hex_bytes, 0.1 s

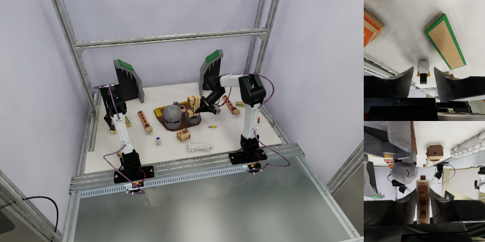R 72 850 988, -68 66 -31, 42 1 -91, 31. L -416 976 992, -1 100 -1, 98 1 -19, 57. Camera 999, 0 69 73, 100 0 0

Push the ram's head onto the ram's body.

800800800800800800FFF8028007FB800800800515
